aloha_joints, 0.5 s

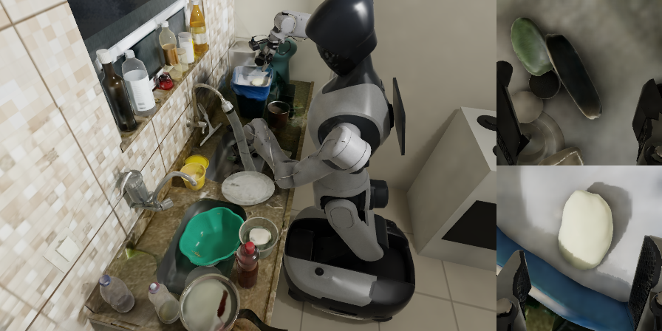R joints 98 -21 -85 -90 22 -31 67, 430 -457 407, 40 27 -88, 56 -83 0, 67. L joints 49 -103 -41 -67 74 11 -65, 459 -143 86, 40 -32 -86, -62 -79 0, 70. Camera 136 983 1129, 17 -69 -71, -97 -25 1
[0.850, -1.794, -0.719, -1.165, 1.294, 0.193, -1.129, 0.58, 1.718, -0.360, -1.476, -1.568, 0.388, -0.547, 1.167, 0.56]

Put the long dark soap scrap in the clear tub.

[0.853, -1.837, -0.696, -1.011, 1.276, 0.291, -1.083, 0.55, 1.718, -0.360, -1.476, -1.568, 0.388, -0.546, 1.167, 0.57]
